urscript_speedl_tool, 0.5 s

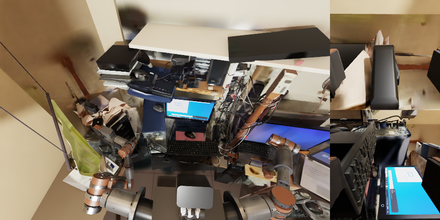R 479 1109 425, -96 -1 26, 1 -100 0, 66. L -499 868 536, -89 -1 45, 1 -100 -1, 72. Camera 1183, -1 77 64, 100 2 0

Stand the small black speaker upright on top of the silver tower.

speedl(in_tool([0.000, 0.000, 0.000, 0.00, 0.00, 0.00]), a=5) # right
rq_move(21) # right
speedl(in_tool([0.000, 0.000, 0.010, 0.00, 0.00, 0.00]), a=5) # left
rq_move(0) # left
